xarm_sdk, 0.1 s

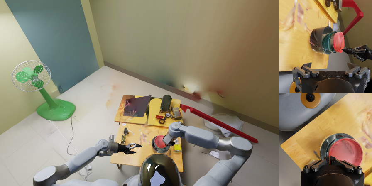R 407 -128 165, 9 9 -99, 70 71 13, 3. L 358 89 194, 16 -85 -50, 8 -49 87, 101. Camera -128 44 1321, 70 3 -72, 2 -100 -3
right.set_servo_cartesian([407.1, -127.9, 165.0, 172.5, 0.0, 135.4])
right.set_gripper_position(27)
left.set_servo_cartesian([358.4, 89.3, 194.4, 120.0, -0.5, 10.2])
left.set_gripper_position(846)

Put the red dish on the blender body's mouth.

right.set_servo_cartesian([407.1, -128.7, 160.0, 172.5, 0.0, 135.4])
right.set_gripper_position(0)
left.set_servo_cartesian([358.7, 89.4, 194.5, 120.0, -0.5, 10.1])
left.set_gripper_position(850)
